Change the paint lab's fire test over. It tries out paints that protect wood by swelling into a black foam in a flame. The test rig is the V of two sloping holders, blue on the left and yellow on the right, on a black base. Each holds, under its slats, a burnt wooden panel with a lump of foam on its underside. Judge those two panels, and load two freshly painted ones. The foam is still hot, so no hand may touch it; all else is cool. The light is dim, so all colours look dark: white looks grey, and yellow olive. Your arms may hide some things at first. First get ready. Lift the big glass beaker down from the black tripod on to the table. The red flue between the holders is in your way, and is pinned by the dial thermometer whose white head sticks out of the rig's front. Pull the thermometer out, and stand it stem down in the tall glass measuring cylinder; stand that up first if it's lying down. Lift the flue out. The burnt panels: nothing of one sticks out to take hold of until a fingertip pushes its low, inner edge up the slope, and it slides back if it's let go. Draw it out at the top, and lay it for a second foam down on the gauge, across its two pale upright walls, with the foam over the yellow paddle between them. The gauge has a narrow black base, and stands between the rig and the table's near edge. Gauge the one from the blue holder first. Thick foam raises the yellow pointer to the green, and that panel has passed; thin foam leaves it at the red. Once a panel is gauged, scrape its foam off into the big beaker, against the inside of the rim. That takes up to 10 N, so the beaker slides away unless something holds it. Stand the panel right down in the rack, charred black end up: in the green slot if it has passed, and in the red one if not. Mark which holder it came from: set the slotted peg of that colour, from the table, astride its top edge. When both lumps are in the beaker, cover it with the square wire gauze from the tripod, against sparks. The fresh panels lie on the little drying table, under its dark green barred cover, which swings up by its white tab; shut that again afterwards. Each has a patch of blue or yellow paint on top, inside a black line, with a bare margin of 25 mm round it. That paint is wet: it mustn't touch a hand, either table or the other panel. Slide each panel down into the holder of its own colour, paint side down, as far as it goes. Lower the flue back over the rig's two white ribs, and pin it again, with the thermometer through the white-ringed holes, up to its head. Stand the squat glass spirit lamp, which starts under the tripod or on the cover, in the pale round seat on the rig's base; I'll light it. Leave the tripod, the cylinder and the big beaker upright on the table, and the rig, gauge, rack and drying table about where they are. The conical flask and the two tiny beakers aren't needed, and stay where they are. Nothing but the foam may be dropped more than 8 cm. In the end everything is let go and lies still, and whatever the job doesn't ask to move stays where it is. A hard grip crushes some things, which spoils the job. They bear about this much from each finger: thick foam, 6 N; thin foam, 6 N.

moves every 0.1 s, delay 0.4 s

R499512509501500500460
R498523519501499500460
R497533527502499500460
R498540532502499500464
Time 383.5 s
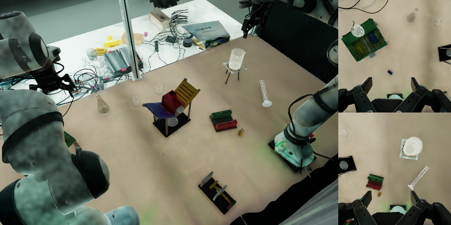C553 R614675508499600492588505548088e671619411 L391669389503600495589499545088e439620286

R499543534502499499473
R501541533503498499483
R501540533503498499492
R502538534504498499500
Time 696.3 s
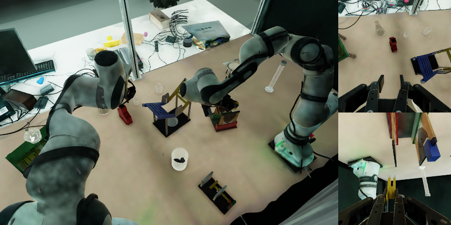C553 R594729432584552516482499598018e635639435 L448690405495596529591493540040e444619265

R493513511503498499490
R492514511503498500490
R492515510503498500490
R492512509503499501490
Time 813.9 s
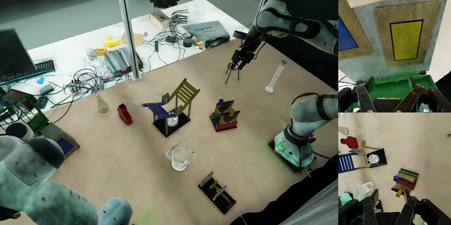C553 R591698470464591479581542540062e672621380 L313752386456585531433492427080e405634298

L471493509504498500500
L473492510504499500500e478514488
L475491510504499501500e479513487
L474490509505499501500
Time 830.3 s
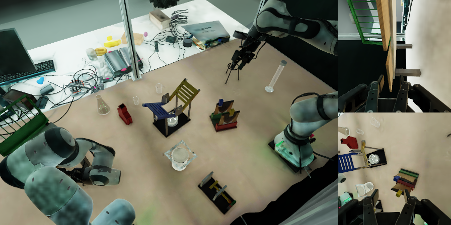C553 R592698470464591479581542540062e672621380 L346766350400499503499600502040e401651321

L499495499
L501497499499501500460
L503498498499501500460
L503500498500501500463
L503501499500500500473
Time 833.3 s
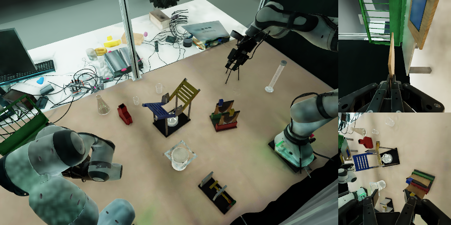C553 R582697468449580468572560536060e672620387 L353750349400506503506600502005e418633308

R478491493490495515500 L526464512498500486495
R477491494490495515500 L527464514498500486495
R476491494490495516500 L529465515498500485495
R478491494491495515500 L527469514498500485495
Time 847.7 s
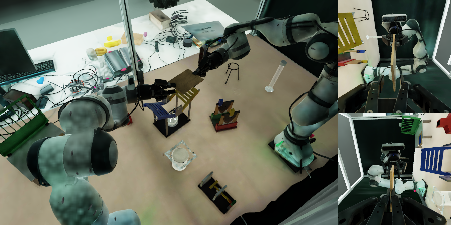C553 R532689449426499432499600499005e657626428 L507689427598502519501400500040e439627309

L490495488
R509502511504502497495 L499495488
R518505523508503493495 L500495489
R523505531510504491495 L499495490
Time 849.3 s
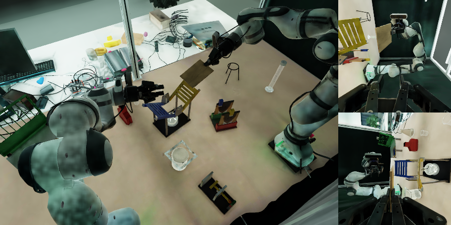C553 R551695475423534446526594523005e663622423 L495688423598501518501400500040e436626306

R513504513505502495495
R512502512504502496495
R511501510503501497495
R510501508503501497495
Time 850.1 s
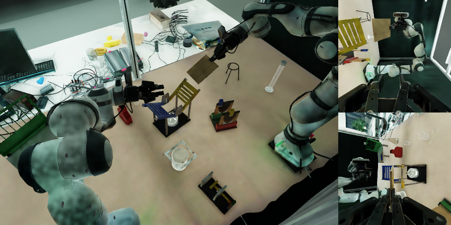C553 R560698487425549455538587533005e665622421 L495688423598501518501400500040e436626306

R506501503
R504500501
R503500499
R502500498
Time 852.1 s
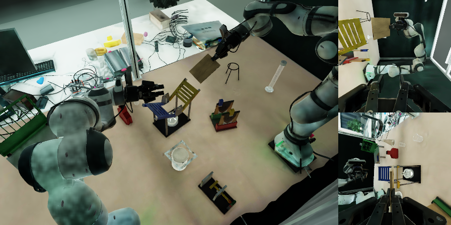C553 R563699490427553457541584535005e666621421 L495688423598500518500400500040e436627307

R494514502503502498495
R494512502503502499495
R495509503503501499495
R495507503
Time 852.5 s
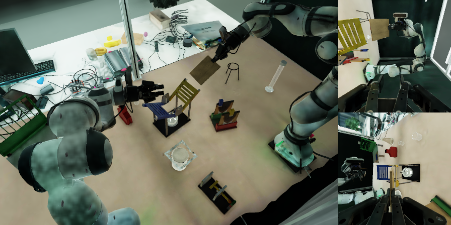C553 R563701488428555457542584535005e666621420 L495688423598500518500400500040e436627307

R495505504
R495505504
R495505504
R495504503
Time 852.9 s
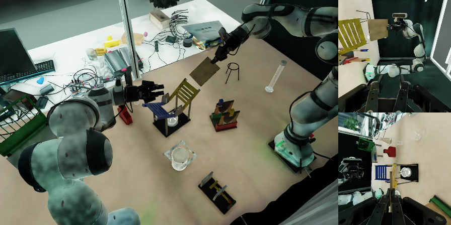C553 R563703488429556458544583535005e665621420 L495688423598500518500400500040e436627307

R497504501
R498503501
R500502501
hold
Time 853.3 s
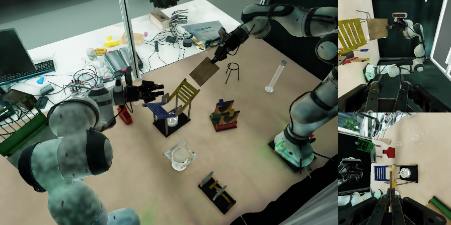C553 R562703489429557459544582536005e665621420 L495688423598500518500400500040e436627307

hold
hold
R497503499
R495505497
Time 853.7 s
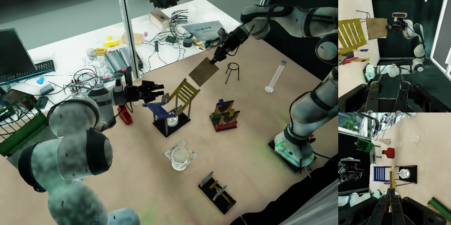C553 R562704489429557460544582537005e665622420 L495688423598500518500400500040e436627307

R492507495
R490508493
R492506494
R494502496
R500500494
R505500491
R505500491
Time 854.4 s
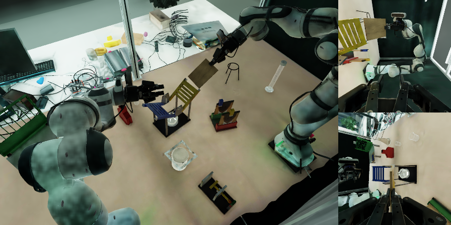C553 R560706488429558459544581538005e665622421 L495688423598500518500400500040e436627307

R504499492
R501497495498500501495
R498496498498499500495
R496496500497497500495
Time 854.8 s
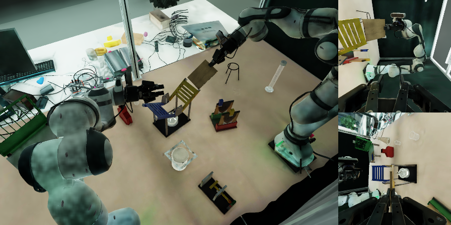C553 R560708487430558459545581538005e664622421 L495688423598500518500400500040e436627307

R494496501496495499495
R492497503495494498495
R491497504494493497495
R490498504494493497495
R490498504493493497495
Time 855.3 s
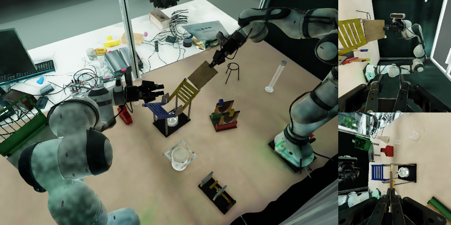C553 R560708486430558458545581538005e664622421 L495688424598500518500400500040e436627307

R492497503494494497495
R494496502495496498495
R496496501496497498495
R497495500496498498495
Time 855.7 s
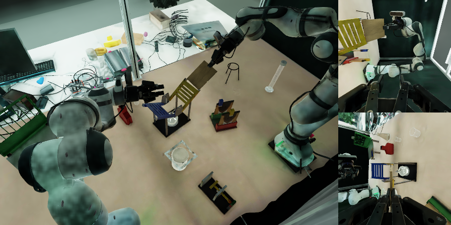C553 R559709487433558454544581539005e663623425 L495688424598500518500400500040e436627307

R499497502497499498495
R499500505497499499495
R499500504497499499495
R499500504
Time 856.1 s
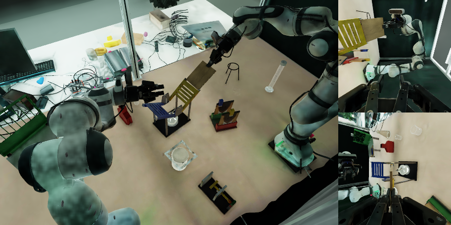C553 R557709488435558451543581538005e662625429 L495688424598500518500400500040e436627307

R500499503
R501498503
R499499500
R497500499
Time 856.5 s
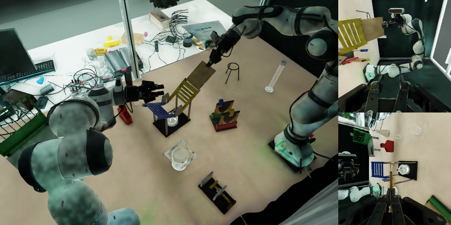C553 R557709488436558450544582538005e661625430 L495688424598500518500400500040e436627307

R495501498
R493502496
R492503495
R491503495
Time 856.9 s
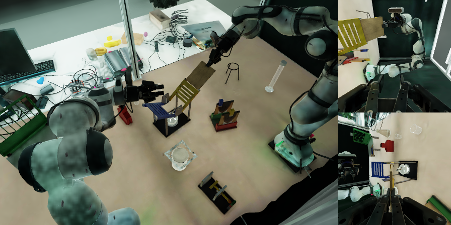C553 R557710489436557449544582537005e661626431 L495688424598500518500400500040e436627307

R493502497
R494501498
R495500499
R495500499
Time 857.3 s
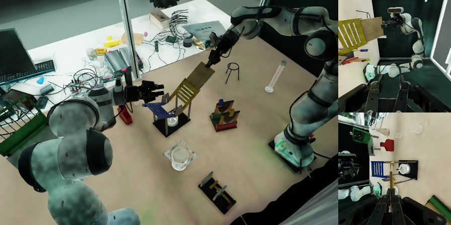C553 R556710488437557448544582537005e660626432 L495688424598500518500400500040e436627307

R496500499
R496500500
R497499500
R498499501
R498498501
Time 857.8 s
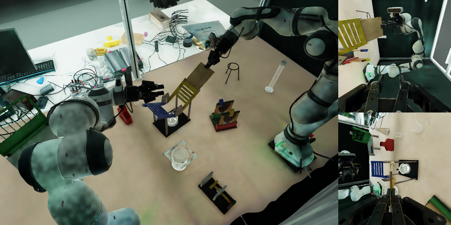C553 R555711487437557448544582537005e660626432 L495688424598500518500400500040e436627307

R499498501
R499498501
R499498501
hold
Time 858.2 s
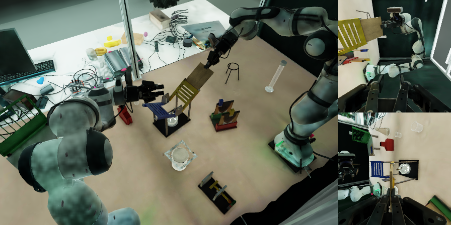C553 R554711487437558448544582537005e660626432 L495688424598500518500400500040e436627307

hold
R494504496
R488509491
R482514486
R479518483
R479519481
R481520481
R483520481
R484520481
R489515486
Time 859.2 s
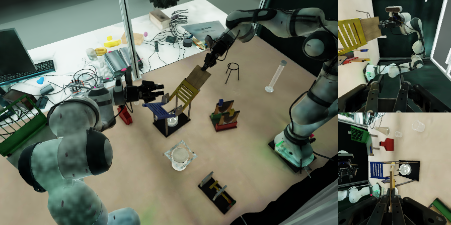C553 R549714484438558448545581538005e658627433 L495688424598500518500400500040e436627307

R489515485
R489515485
R489515485
R491513487
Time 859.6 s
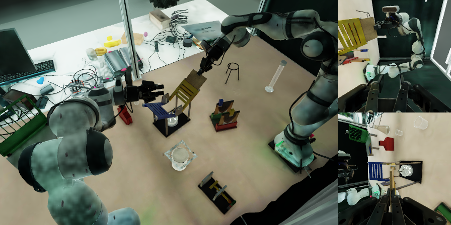C553 R543718480438558448545581537005e656628433 L495688424598500518500400500040e436627307

R492511487
R493510488
R493510488
R493510488
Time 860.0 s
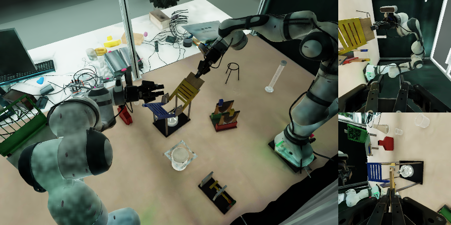C553 R540721477438558448545581537005e655629434 L495688424598500518500400500040e436627307

R493510488
R494509488
R496507490
R497505492
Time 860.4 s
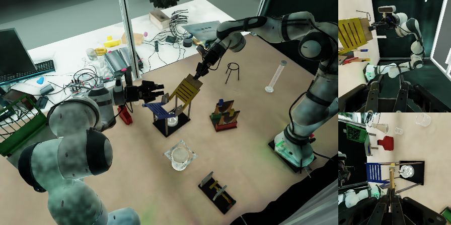C553 R538723475438558448545581537005e654629434 L495688424598500518500400500040e436627307

R499504493
R500503493
R500503493
R500503493
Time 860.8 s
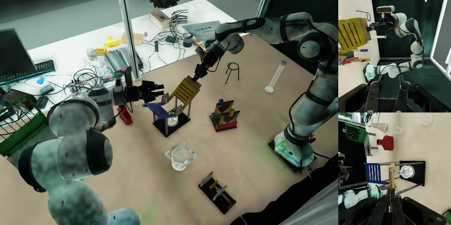C553 R537725474438558448546581537005e653630435 L495688424598500518500400500040e436627307

R500503494
R501501495
R502500497
R503499498
R503499499
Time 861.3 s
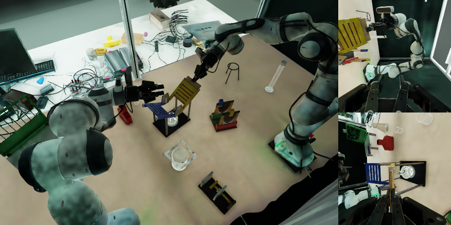C553 R536726473437558448545582536005e653630435 L495688424598500518500400500040e436627307

R503499499
R503499499
R503499499
R503499499
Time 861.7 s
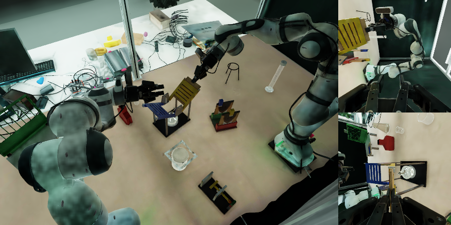C553 R536726473436557448544582536005e653630435 L495688424598500518500400500040e436627307

R503499499
R503499499
R503499499
R503499499500500500525 L489505497499501508500
R503499499500500500525 L479510494499502516500
R502499499500500500523 L470513491498503523500
R501499501500500500514 L464513490497504527500
R507493509500500500505 L463512490497504528500
R514487516 L463513490496504528500
R522481522 L463515491496503528500
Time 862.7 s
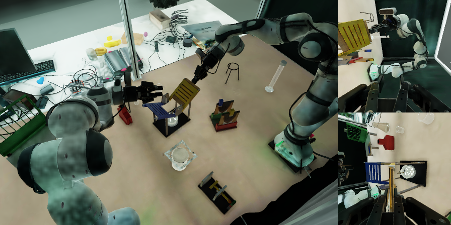C553 R536726472436557448544582537020e653629434 L492690423598508517508400499040e436626305

R526477527 L463516491496503528500
R520483521 L463516491496503528500
R512491514 L462516491496503528500
R505499508 L462516491496503528500
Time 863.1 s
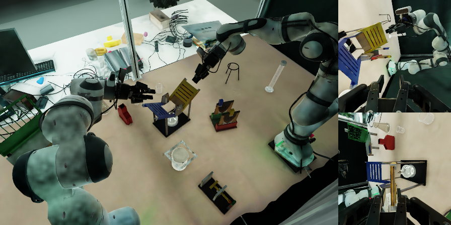C553 R538724473436557448544582536029e654628433 L482694420593535514536407499040e438624300

R501503505501498498500 L462516492496503528500
R501505504501498498500 L463516492496503527500
R500504505 L464516492496503527500
R499502505 L464516492496503528500
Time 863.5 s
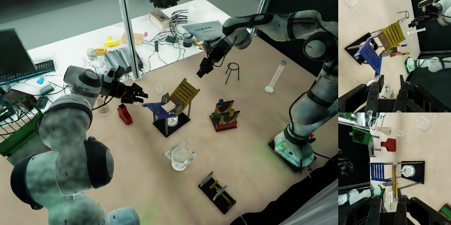C553 R544718478434556449543583535029e657627431 L471698417579560510561421498040e439622296

R497501505 L464516492496503528500
R497501504 L464516492496502528500
R497502503 L464516492497502528500
R498502501 L463517490497502528500
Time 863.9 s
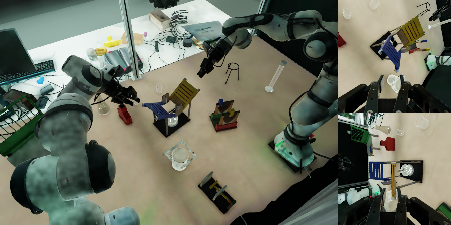C553 R545718478436557449544582537029e657627431 L459703414560580506580440497040e441621294

L462519488498502528500
L461522484499502527500
L460524481499502527500
L459526478500502528500
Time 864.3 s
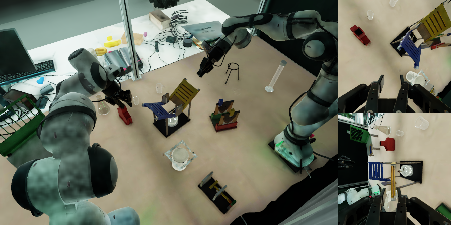C553 R544719479436557449544582537029e657627432 L449707413535594503594465495040e443621292

L458527476501502528500
L459528474502503528500
L459528472502503527500
L469521476502502520500
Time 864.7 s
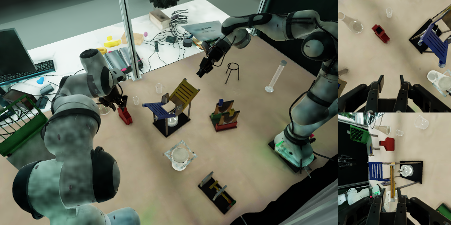C553 R544719479436557448544582537029e656628433 L437712410508600503599492491040e444620290

L469521476503502519500
L465522475503502520500
L468520477503501518500
L467522476503502518500
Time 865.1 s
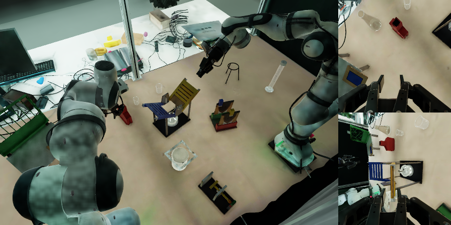C553 R544719479436557448544582537029e656628433 L426720405481598505597519487040e447620285

L466523475504502520500
L469520478504502517500
L469521477504502518500
L467522476504503519500
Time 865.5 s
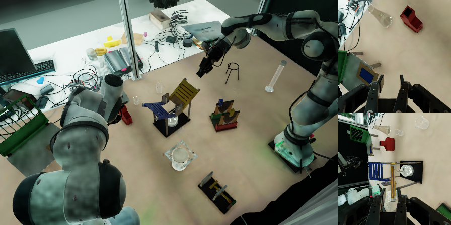C553 R544719479436557448544582537029e656628433 L417726400464593509592537486040e449619282

L470518479504502517500
L470520478504502518500
L468521478505503519500
L472518482504503517500
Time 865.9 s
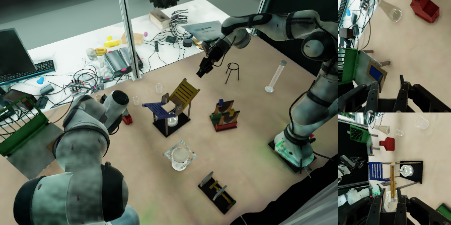C553 R544719479436557448544582537029e656628433 L408732395448584514583554485040e450619280

L471522482504503517500
L469524483504503518500
L471521486504502516500
L470523486504501517500
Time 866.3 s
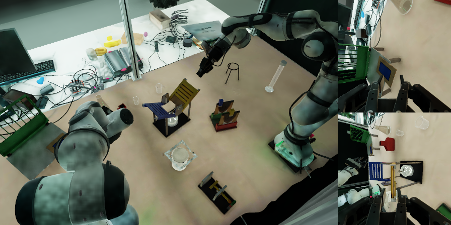C553 R544718479436557448544582537029e656627433 L399737389433572519570570484040e450619281

L470521488504501517500
L471520489504502517500
L480517494503502511500
L483515497503502510500
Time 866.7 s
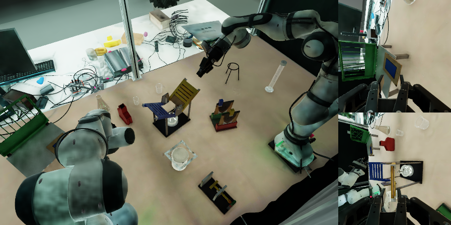C553 R544718479436557448544582537029e657627432 L391743383423558525556581485040e449620284

L484511499504501509500
L484509499504501509500
L486510498503501508500
L488509499503501507500
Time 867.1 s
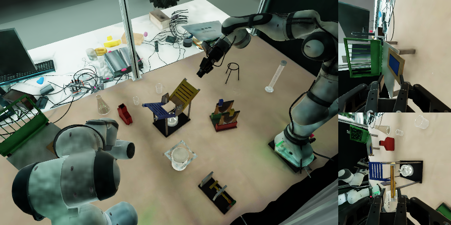C553 R544719479436557448544582537029e657627432 L384749378416546528544589486040e443621291

L489508500503501507500
L489507500502502507500
L490507500502502506500
L490507500502501506500
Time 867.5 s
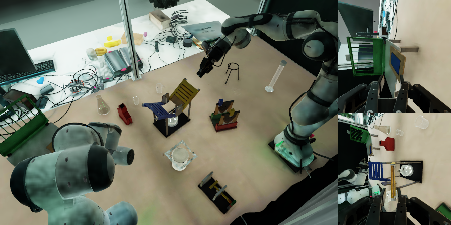C553 R544719479436557448544582537029e657627432 L380751376413539529537592487040e440622295

L492505501502501504500
L493503503502501503500
L495502504502501502500
L495500504502500502500
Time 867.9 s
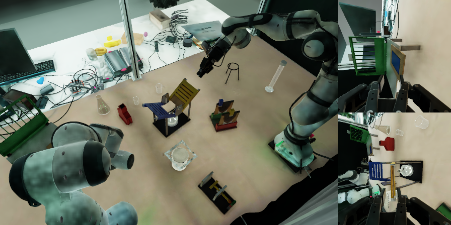C553 R544719479436557448544582537029e657627432 L378753375411534531532594488040e437623299

L495500504502500502500
L495500504502500502500
L496501504
L497502503
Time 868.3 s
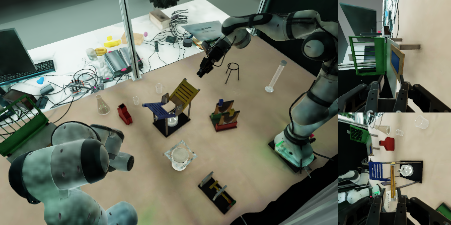C553 R544719479436557448544582537029e657627432 L377754375411533531531594488040e435624300

L498502503
L499501503
L500500503
L501499502
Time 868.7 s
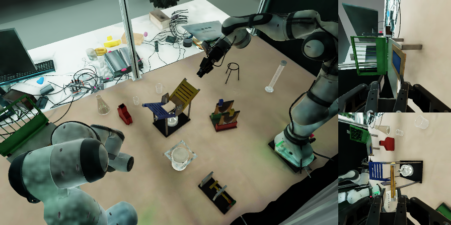C553 R544719479436557448544582537029e657627432 L376753375410531532529595489040e435624301

L501499501
hold
hold
hold
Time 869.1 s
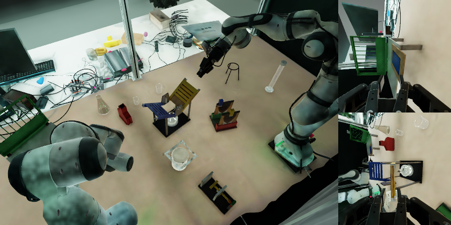C553 R544719479436557448544582537029e657627432 L376754375410531532529595490040e434625302

hold
hold
L499506500502500506500
L499514500504500512500
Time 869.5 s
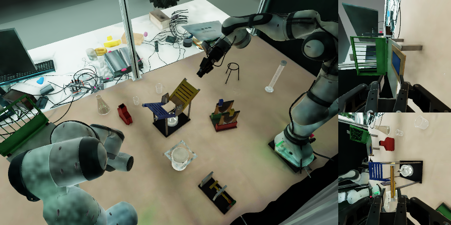C553 R544719479436557448544582537029e657627432 L376754376410531532529595490040e433625302

L500524501505500516500
L502536501505501516500
L501541503505500516500
L499542504506499516500
L498533504505499511500
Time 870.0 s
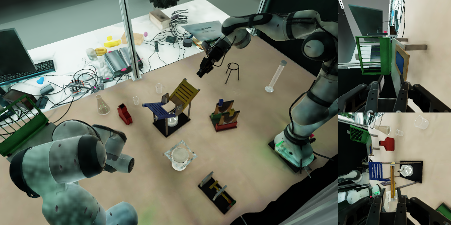C553 R544719479436557448544582537029e657627432 L375753376408522532521597493040e431628306

L498524504503499506500
L498513504502499502500
L498502505
L491497507
